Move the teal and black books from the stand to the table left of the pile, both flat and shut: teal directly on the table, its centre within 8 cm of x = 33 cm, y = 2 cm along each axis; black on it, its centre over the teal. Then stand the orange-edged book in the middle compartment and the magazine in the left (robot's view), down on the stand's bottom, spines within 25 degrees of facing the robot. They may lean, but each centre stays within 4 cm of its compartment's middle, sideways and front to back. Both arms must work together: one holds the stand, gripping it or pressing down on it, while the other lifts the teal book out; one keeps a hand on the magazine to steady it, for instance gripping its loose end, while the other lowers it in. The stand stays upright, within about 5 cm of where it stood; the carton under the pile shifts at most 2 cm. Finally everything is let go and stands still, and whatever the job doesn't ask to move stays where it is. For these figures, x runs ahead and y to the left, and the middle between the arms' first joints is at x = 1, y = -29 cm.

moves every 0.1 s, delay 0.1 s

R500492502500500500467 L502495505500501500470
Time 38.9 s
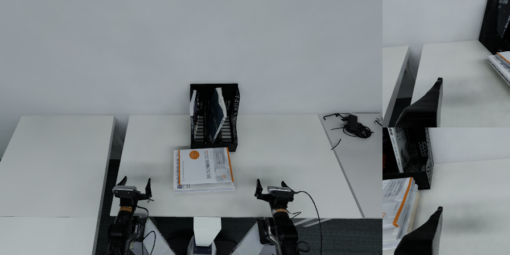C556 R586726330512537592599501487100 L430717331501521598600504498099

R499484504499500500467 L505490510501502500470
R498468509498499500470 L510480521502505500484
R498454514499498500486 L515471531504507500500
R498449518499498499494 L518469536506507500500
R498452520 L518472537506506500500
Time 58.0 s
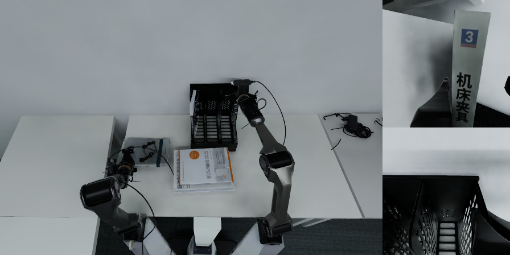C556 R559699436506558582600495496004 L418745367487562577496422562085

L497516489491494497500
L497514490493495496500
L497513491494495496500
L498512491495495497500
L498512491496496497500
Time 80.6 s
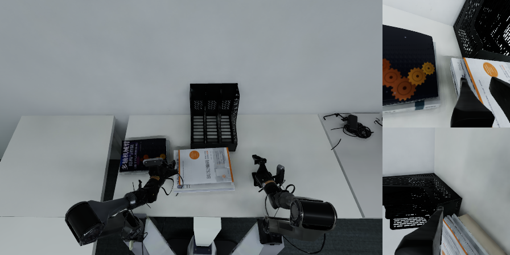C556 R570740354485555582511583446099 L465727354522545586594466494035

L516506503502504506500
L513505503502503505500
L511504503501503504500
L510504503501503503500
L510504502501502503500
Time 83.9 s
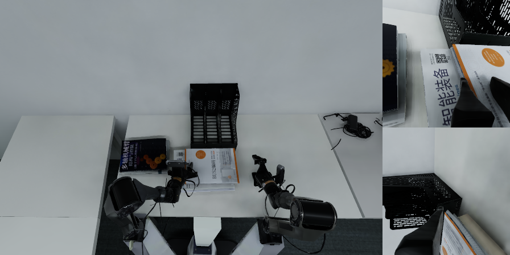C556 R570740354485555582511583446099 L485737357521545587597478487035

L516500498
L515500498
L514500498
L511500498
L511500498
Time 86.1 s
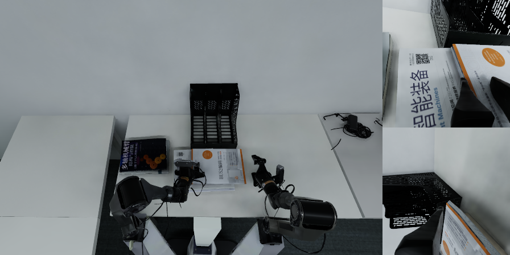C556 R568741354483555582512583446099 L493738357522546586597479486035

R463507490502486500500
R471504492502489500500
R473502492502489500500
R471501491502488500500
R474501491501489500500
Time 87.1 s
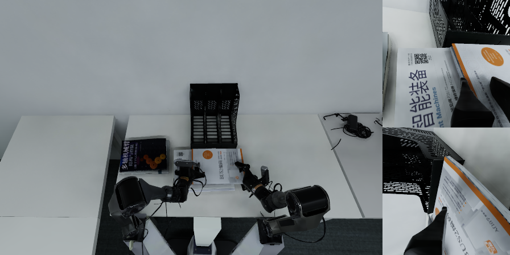C556 R550743348462553576524585453083 L493736356524546585596478485035

R500481500506499503475 L460474499506501501500
R499480501506500503482 L456474501507501502500
R498480501506500504491 L455475501508501503500
R498484502505500503500 L466484501506500503500
R498484502505499503482 L466485500508501503500
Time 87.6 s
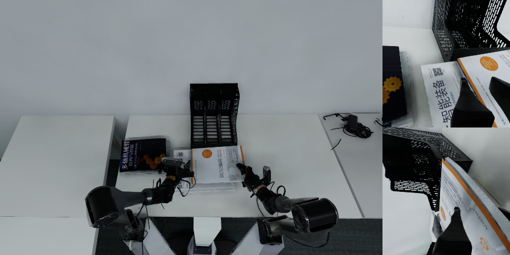C556 R550737348461548579522588457053 L482724356529539587595479478035

R498483502506499503482 L462483500509501503500
R497480502507499504491 L457479499511502503500
R498483502506499503500 L467485499508501502500
R498480502507500504487 L468485498508502502500
R498476502507500504487 L464483498509502502500
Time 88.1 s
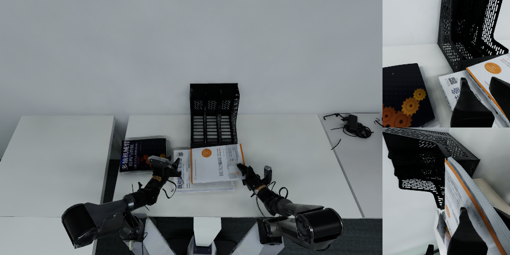C556 R549733348460544580520590461032 L470716356533529590594485470035

R498480503506500504493 L471488499507501501500
R499484503505500503477 L480493498505501501500
R498484504506499503477 L484496498503500500500
R498486503505499501485 L487498499
R497486503505499501485 L491501499
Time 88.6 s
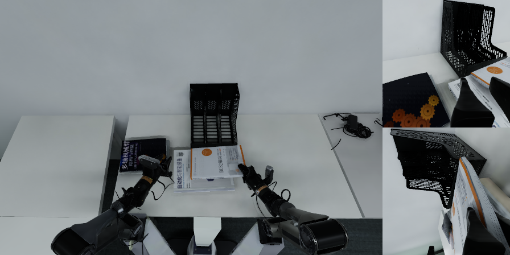C556 R550729348459540582517592464016 L462710356537521591593490465035

R495478502505498499485 L493502499
R493469502505498497490 L494502500
R491458501505496494490 L494502500
R489452499506495491490 L494502500
R490454499506496493490 L495501500
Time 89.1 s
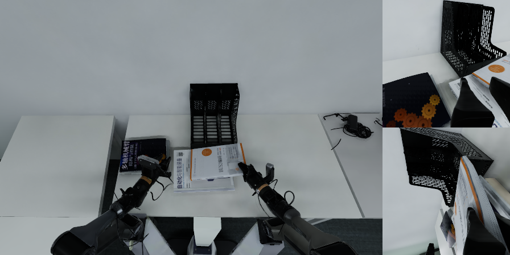C556 R549723347460542582526591466015 L461710356537521590593490464035

R489450499508494492490 L496500501
R489444500509494491490 L497498501
R489443501509494492490 L499498501
R488438501512492491490 L500498501
R487434502514491491490
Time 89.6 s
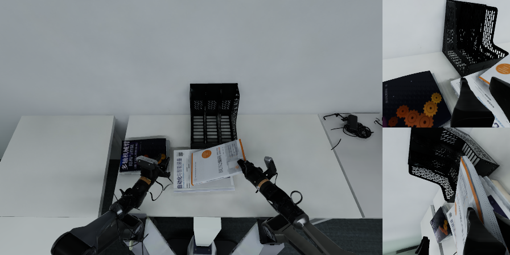C556 R548712345463549579547583470015 L460710356535521591594489466035

R488439502514492494490
R488436502515491494490
R487432502516491494490
R488440502515493497490
R487441503516493496490
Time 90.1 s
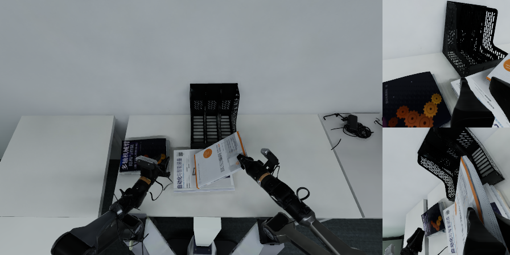C556 R547698346465551579567572483015 L460710356535521591594488467035

R487441505517492493490
R486442507517491489490
R485445508517490487490
R485452509516490485490
R485457509516491484490
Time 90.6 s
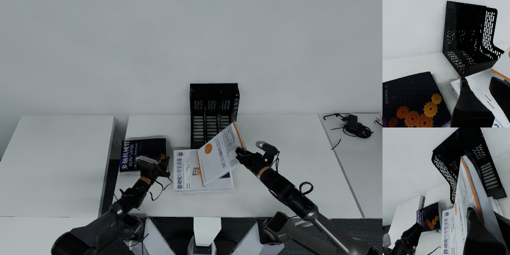C556 R544685348467548581582557499015 L460710356535521591594489466035

R485460510515491483490
R486460510515492483490
R486460511515492482490
R487461511515492483490
R490465508513494489490
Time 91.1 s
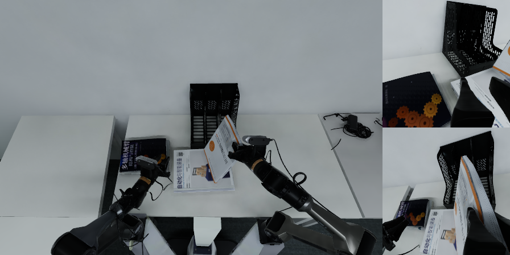C556 R541678352473550582595529513015 L460710356535521591594489466035

R490467507511495491490
R491468507510496492490
R491468508510496492490
R492469507510496494490
R493470507510496494490
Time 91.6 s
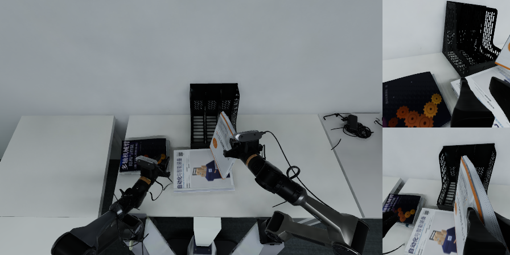C556 R539674354479551583598510519015 L460710356535521591594489466035

R493470507510496493490
R493471506510497494490
R494472506510497496490
R495473505509498497490
R496474505508498499490
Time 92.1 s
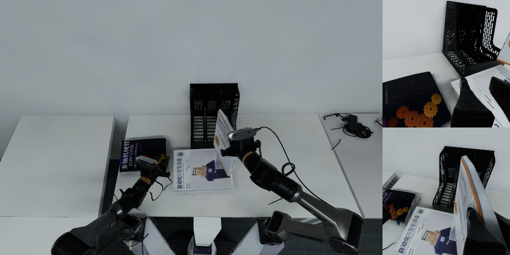C556 R538672356483551584598498522015 L460710356535521591594489466035

R497475504508498501490
R497476504508498502490
R497476504508498503490
R497477504508498503490
R497480503506498503490
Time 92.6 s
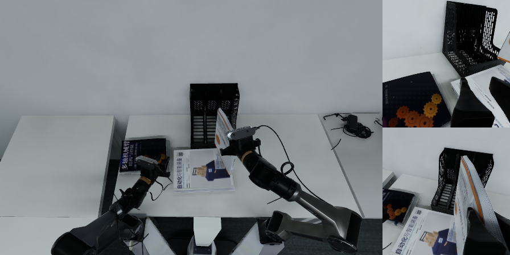C556 R538670357483550585597495522015 L460710356535521591594489466035

R497486501504498502490
R497492500503498502490
R499496500
hold
hold
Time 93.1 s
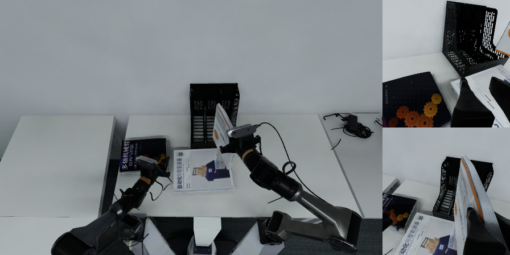C556 R537665358481545587597496524015 L460710356535521591594489466035

R502501499
R502501499
hold
hold
hold
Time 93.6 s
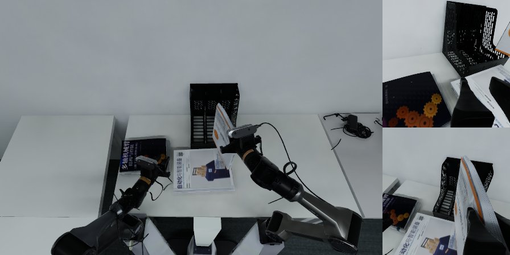C556 R537665357480545587597496524015 L460710356535521591594489466035

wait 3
R498501508500502500490
R497503515500503500490
R494505528500505500490
R491506539500507500490
R491504535500506500490
R491503536500506501490
